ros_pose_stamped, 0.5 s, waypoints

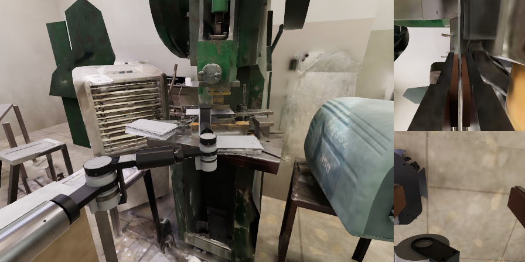R 296 -498 155, -1 -1 -100, 1 -100 1, 74. L 922 270 124, 93 36 0, 0 0 -100, 2. Base. Head 19 20. Camera 116 14 358, 88 31 -35, 33 -94 0
right_pose: {position: {x: 0.2958, y: -0.4982, z: 0.1550}, orientation: {x: 1.000, y: 0.003, z: -0.005, w: 0.006}}
right_gripper: {position: 0.0740}
left_pose: {position: {x: 0.9220, y: 0.2699, z: 0.1235}, orientation: {x: -0.584, y: 0.401, z: -0.400, w: 0.582}}
left_gripper: {position: 0.0015}
base: {forward: 0.0000, left: 0.0000, turn_left: 0.000}
head: {pan: 0.337, tilt: 0.351}

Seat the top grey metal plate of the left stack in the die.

right_pose: {position: {x: 0.2958, y: -0.4983, z: 0.1548}, orientation: {x: 1.000, y: 0.003, z: -0.005, w: 0.007}}
left_pose: {position: {x: 0.9286, y: 0.2733, z: 0.1228}, orientation: {x: -0.582, y: 0.402, z: -0.403, w: 0.581}}
left_gripper: {position: 0.0165}
